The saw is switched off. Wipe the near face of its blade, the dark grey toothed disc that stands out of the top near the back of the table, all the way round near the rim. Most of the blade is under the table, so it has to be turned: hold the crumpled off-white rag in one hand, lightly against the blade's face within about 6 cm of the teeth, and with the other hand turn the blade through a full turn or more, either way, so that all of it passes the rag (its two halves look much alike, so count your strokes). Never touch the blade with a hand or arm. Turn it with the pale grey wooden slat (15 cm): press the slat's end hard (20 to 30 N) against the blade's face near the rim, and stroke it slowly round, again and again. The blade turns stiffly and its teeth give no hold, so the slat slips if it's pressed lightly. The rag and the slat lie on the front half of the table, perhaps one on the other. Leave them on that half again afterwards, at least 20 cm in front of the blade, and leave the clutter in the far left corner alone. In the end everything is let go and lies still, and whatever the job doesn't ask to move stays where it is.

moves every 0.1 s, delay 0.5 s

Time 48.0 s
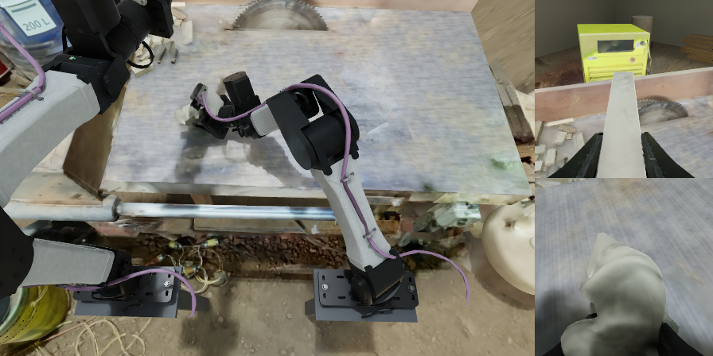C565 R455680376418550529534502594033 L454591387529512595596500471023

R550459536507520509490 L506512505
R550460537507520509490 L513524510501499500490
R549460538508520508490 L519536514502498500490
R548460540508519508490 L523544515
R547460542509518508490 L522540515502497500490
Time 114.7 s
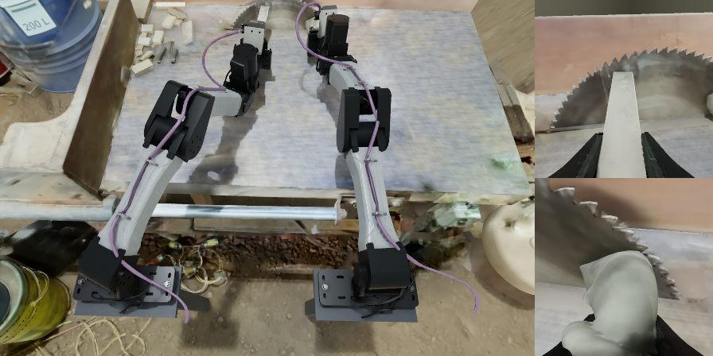C565 R540675455487536592599501513033 L494663438517502599599502483023

L493492503502498499490
L493492503502498499490
L494492503
L494492503
L494492503
L494492503
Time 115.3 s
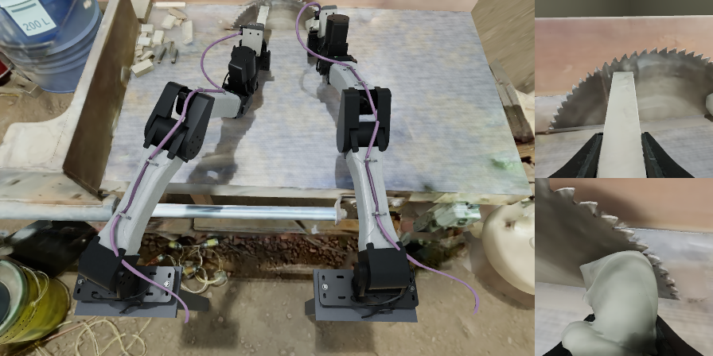C565 R540675455487536592599500513033 L493663438518500598598501482023

L494492503
L494492503
L494492503
L492491506502497499490
L491489510502496499490
L483484513503495499490
L476478517503494499490
L468473520502494499490
L461468523503493499490
L471463521504496499490
L481458520505499498490
L490454518505502498490
L499450516506505498490
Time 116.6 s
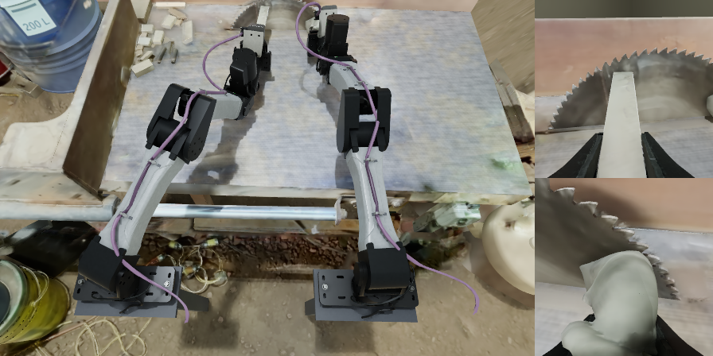C565 R540675455487536592599500513033 L494664438517498599599501483023

L501450516505504498490
L502451517505504498490
L503451517504504498490
L504452517503504498490
L504454518503503498490
L504455518502503498490
L503457518502503498490
L501460518501502498490
L497463519
L493466519
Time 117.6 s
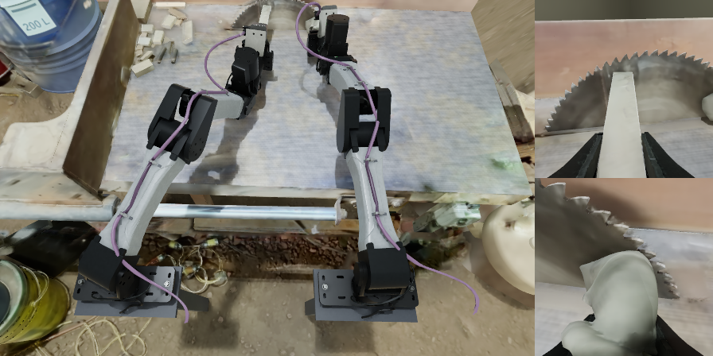C565 R540675455487536592599500513033 L496662438518498598598502482023

L489469519501499498490
L485471519502498497490
L482473520501496497490
L479475520501495497490
L476477520501494497490
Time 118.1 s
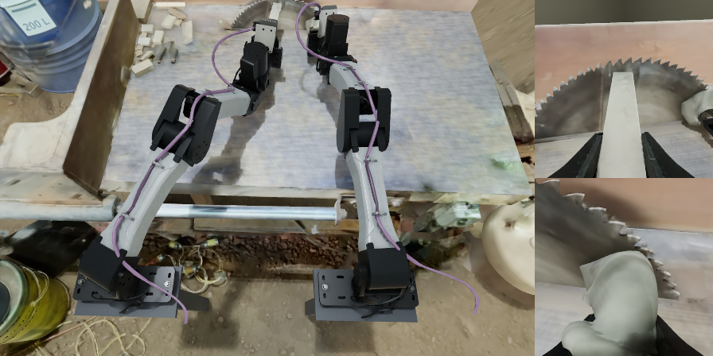C565 R540675455487536592599500513033 L503660438522501598598502478023

L472478520501492497490
L469480520501491497490
L467480521501490497490
L466481521501489497490
L466483521500488496490
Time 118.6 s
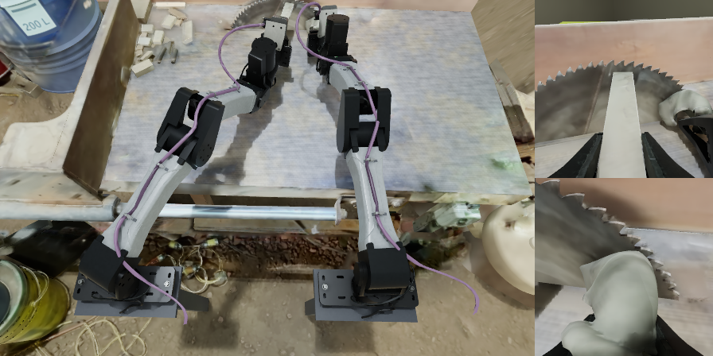C565 R540675455487536592599500513033 L510659438528504596596503472023

L464484522500488496490
L462485522500487497490
L460486522500486497490
L459487523500485497490
L458487519501482497490
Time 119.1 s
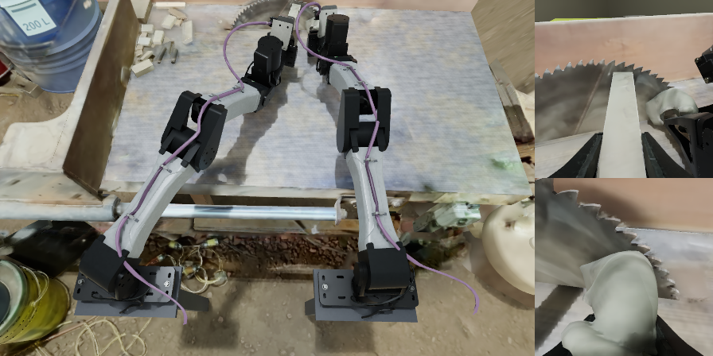C565 R540675455487536592599500513033 L514659438530505595595503470023

L457487516502479497490
L466489509501481498490
L478493503501483498490
L477490496501484498490
L477486489501486499490
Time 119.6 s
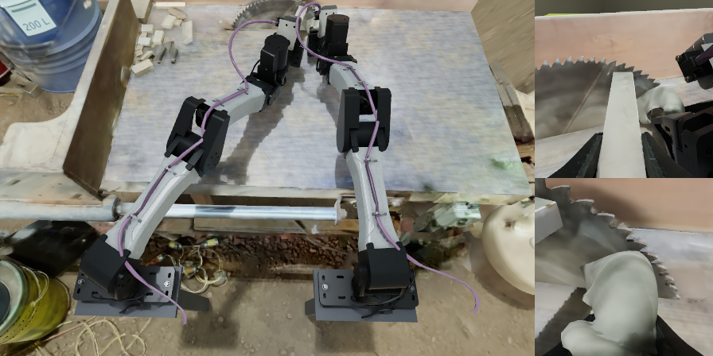C565 R540675455487536592599500513033 L519660438532508595595502468023

L466481489502489498490
L465460492507495496490
L475444496511498494490
L476446501513499493490
L480457502512500494490
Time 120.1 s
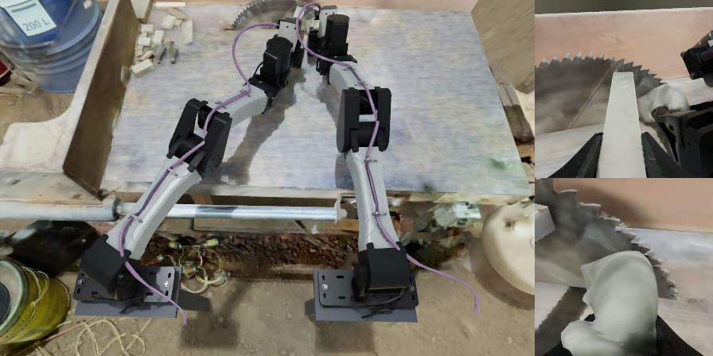C565 R540675455487536592599500513033 L516663437524509597597503475023

L485473499509502496490
L495482496506503498490
L500485497505503499490
L501486498505503499490
L499488499505502499490
